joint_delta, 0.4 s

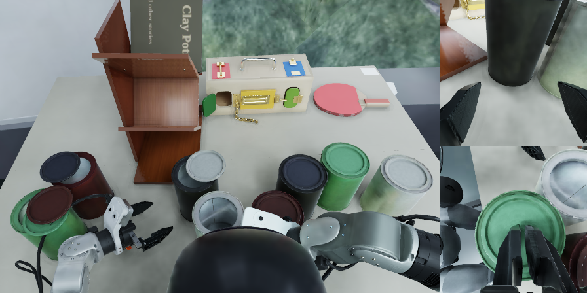R joints -79 -74 48 -39 94 56 10, 207 -18 155, 14 68 -72, 98 -19 1, 6. L joints -16 38 9 8 -26 16 -60, 320 170 74, 61 -75 -26, -75 -65 11, 81. Camera 7 7 674, 65 4 -76, 3 -100 -3

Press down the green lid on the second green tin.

R459510504518550557484499
